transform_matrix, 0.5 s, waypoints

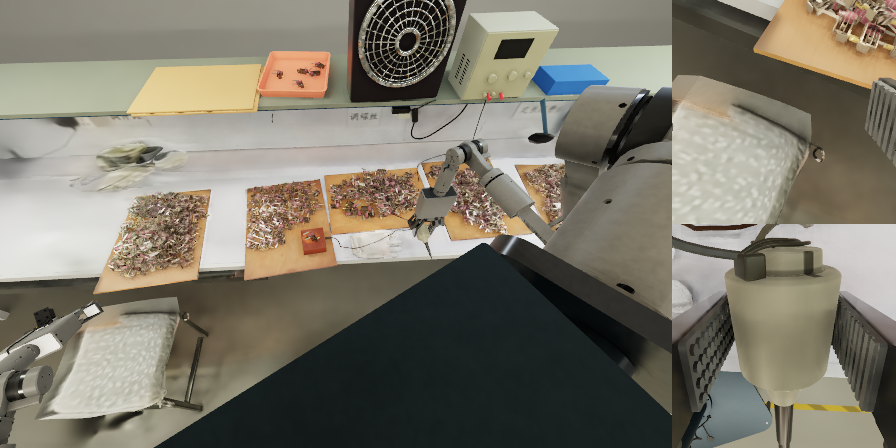R 350 -549 56, -1 0 -100, -40 -92 1, 45. L 602 436 108, 73 0 -68, 0 -100 -1, 81. Base. Head -31 54. Camera 53 -32 833, 50 -30 -81, -51 -86 0
right matrix: 0.916 -0.401 -0.013 0.350 -0.401 -0.916 0.000 -0.549 -0.011 0.005 -1.000 0.056; gripper: 0.045
left matrix: 0.680 -0.003 0.733 0.602 -0.006 -1.000 0.002 0.436 0.733 -0.005 -0.680 0.108; gripper: 0.081
base: 0.000 0.000 0.000
head: -0.549 0.950

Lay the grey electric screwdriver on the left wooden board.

right matrix: 0.570 -0.821 -0.040 0.398 -0.821 -0.571 0.024 -0.427 -0.042 0.019 -0.999 0.062; gripper: 0.032
left matrix: 0.680 -0.003 0.733 0.602 -0.006 -1.000 0.001 0.436 0.733 -0.005 -0.680 0.108
